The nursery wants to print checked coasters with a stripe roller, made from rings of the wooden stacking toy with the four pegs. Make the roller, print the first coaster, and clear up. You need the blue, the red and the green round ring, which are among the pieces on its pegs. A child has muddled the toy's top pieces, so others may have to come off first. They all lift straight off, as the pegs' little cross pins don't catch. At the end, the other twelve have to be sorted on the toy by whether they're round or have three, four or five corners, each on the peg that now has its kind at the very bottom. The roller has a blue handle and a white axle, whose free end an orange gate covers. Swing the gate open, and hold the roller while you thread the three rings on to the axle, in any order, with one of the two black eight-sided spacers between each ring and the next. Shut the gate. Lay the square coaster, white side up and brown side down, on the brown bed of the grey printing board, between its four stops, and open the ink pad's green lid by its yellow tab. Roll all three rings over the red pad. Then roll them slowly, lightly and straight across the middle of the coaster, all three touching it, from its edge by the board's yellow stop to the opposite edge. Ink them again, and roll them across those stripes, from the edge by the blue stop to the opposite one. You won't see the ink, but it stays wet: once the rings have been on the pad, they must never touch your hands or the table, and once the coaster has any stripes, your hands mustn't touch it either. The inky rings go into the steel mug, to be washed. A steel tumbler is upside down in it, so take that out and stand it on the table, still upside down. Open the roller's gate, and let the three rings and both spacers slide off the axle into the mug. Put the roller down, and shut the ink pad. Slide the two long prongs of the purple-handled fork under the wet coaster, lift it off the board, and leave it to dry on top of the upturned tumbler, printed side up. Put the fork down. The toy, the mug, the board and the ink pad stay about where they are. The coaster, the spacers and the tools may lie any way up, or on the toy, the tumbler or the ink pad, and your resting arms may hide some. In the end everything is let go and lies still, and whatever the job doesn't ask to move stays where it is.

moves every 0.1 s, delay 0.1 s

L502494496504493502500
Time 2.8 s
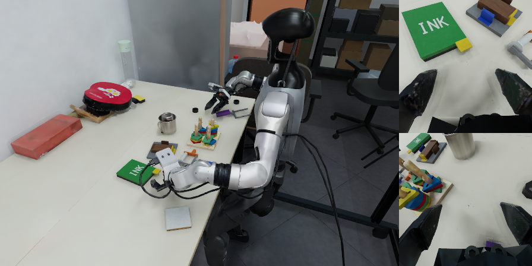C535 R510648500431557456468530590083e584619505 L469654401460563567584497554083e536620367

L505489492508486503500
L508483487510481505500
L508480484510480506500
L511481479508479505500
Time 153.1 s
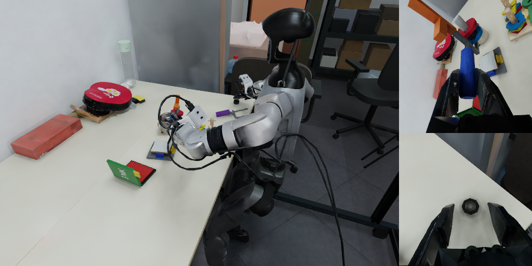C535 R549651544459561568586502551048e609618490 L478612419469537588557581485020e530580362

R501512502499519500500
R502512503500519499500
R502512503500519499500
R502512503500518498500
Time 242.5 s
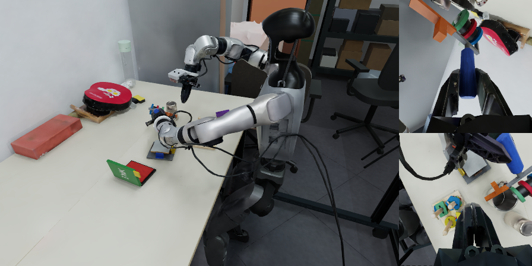C535 R484615460477592470425502566001e533573491 L459624459465505593413535465020e505598388

L509500502500501515490
L510501502500501516490
L511501502500501516490
L510501501500501514490
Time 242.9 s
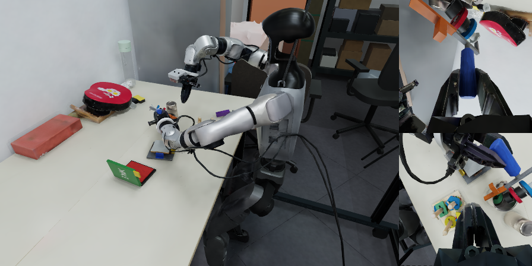C535 R484615460477592470425502566001e533573491 L461624459465499594408520466020e506600388

L508501500499501514490
L509502501499501515490
L509503501499501514490
L506502500500501509490
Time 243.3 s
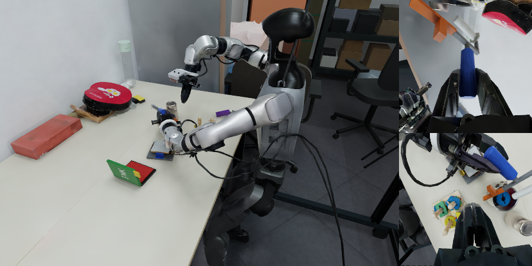C535 R484615460477592470425502566001e533573491 L464624459466494594406504466020e506603389

L503502500500500504490
L502502500
L503502501
L503503501
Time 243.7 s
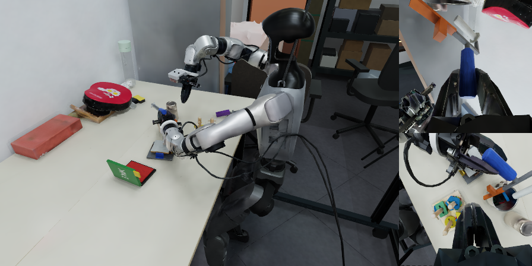C535 R484615460477592470425502566001e533573491 L464624459466492594406499466020e506604389

L503502500
L503502500
L502501500
hold
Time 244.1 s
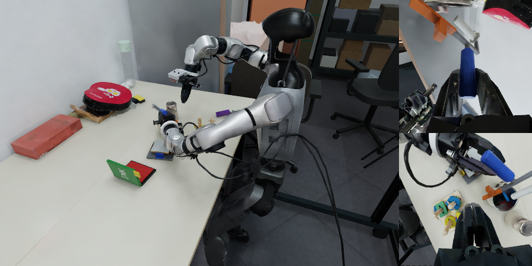C535 R484615460477592470425502566001e533573491 L465625459467492594406499466020e506604389

hold
hold
L500485500
L500469500
L501465502
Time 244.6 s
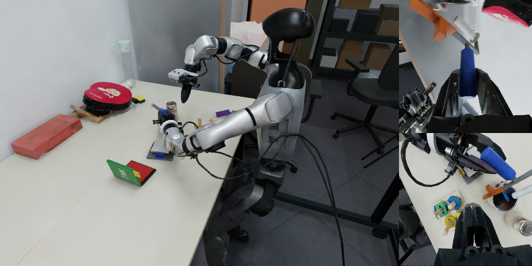C535 R484615460477592470425502566001e533573491 L464621458466492594406498465020e506602388

L498480505505501492490
L491492505511500486490
L484491502516498483490
L480489498517497483490
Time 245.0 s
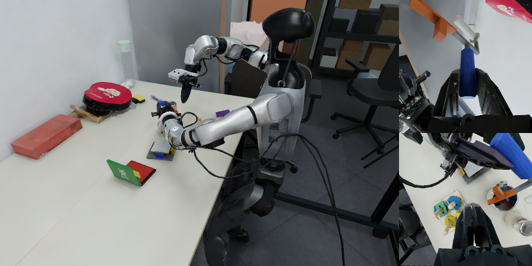C535 R484615460477592470425502566001e533573491 L464615460466488593406510467020e506599387

L481490496517497483490
L483491495517498483490
L484491493517498483490
L485491492517498482490
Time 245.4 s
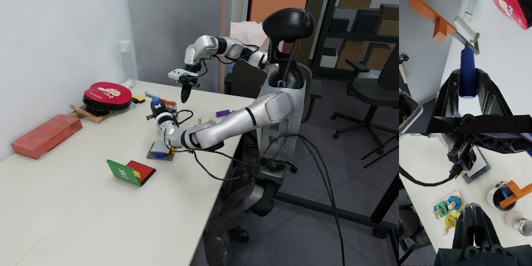C535 R484615460477592470425502566001e533573491 L458612459459478589412535468020e506602389

Re502494499 L486491491517498482490
Re502494499 L488492491517498482490
L490493490518499483490
R500502501 L491493489518499483490
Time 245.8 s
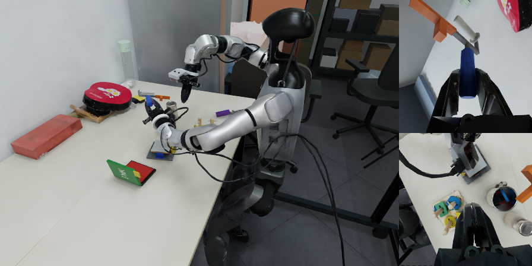C535 R484615460477592470424502565001e533571491 L453610455450471582423558474020e507604388

L493493489518500483490
L494493488518500483490
L494493486519499483490
L494493485519499483490
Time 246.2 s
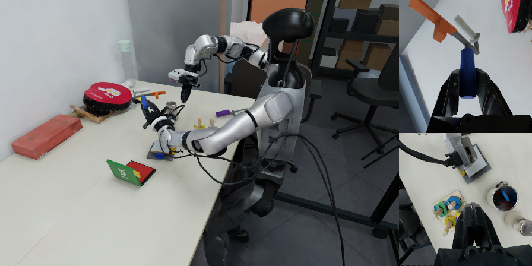C535 R484616460477592470424503565001e533571491 L450609449440466573440579487020e508605386

L496494485519500484490
L497494484519500484490
R507507511502504496539 L498494485519500485490
R515515521504509492539 L498494485518499486490
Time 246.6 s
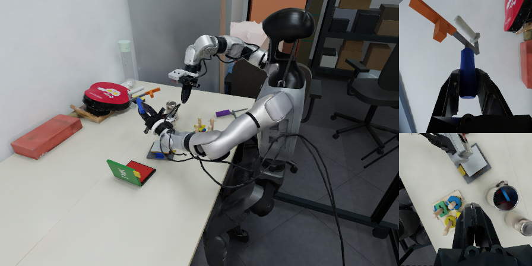C535 R484616461477593470425503566008e533572491 L448609444433465565455589500020e510606383

R517516521505509491525 L499494490514500490490
R520518521505509490506e504499507 L500494489514500491490
R521519524505510489500e505499507 L501495487515500490490
R519518521504508490500 L501495489514500491490
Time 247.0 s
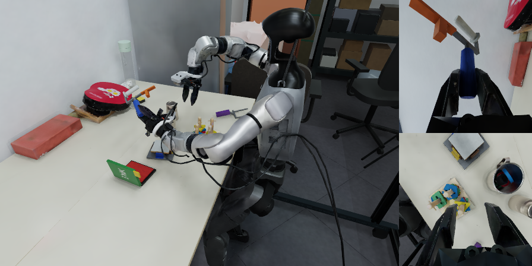C535 R490622471484596479436506576039e535572494 L447609437425466556469594516020e512607380

R519519521505508490500 L501495488514500491490e507505492
R521521525506510489500 L501496487516499490490e508506491
R519518522505509490500 L501494488514499492490
R520517522505509490500 L501492488515499492490
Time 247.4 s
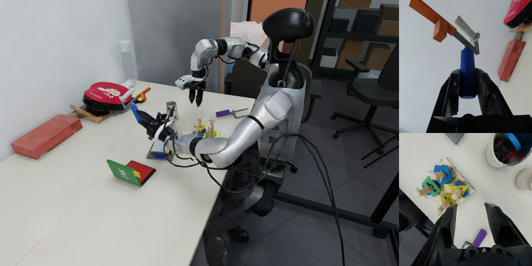C535 R495627478492599485444508582039e536573496 L446610433420467550479594527020e514608378

R521519525506510489500e503499503 L502495486515499491490
R519517522505509490500e502496502 L502496488514499492490
R519518523505510490500 L503495488515499492490
R521520526505511489500 L503496485516499491490
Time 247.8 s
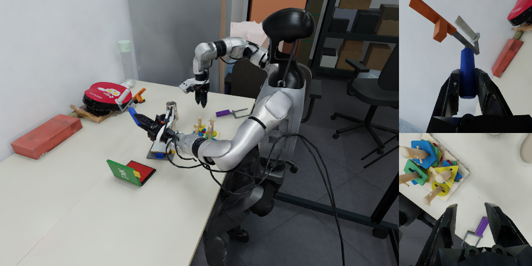C535 R501633485502600492454508588039e537574497 L446610427414470542488591540020e516608375

R518517523504510490500 L503496487514499493490
R519517525505510490500 L504496487515498493490
R520519528506511489500 L504497486516498492490
R518517525506509491500e498502498 L504496487515498493490
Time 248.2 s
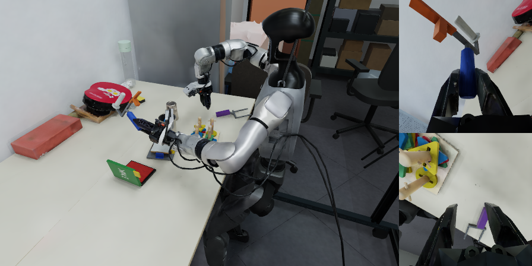C535 R507639493512599495466509594039e537576498 L446611421410475534496585553020e518608372

R518516526507509491500e497502497 L504496487515498494490
R519517522505509490500 L504497487515498494490
R518517522505509490500 L504498487514498494490
R512511516504506494500 L503495493510499497490
